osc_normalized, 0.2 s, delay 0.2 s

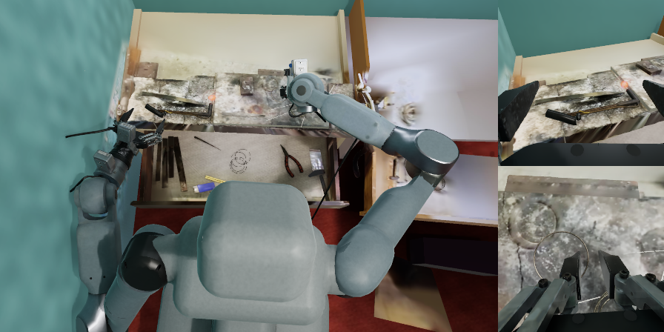R 607 -103 12, 47 6 -88, 13 -99 0, 20. L 419 331 160, 94 -26 -24, -26 -96 0, 101. Camera -20 13 1109, 30 1 -95, 7 -100 1

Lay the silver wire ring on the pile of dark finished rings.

[0.010, -0.001, 0.016, 0.004, -0.003, -0.001, 0.60, 0.000, 0.000, 0.000, 0.000, 0.000, 0.000, -1.00]
